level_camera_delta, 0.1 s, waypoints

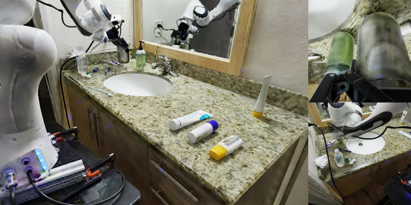R -181 254 1277, 46 80 38, -63 -1 78, 76. Camera 373, 1 43 90, 100 -2 0

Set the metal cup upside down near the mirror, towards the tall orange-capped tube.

R496494494496499503460
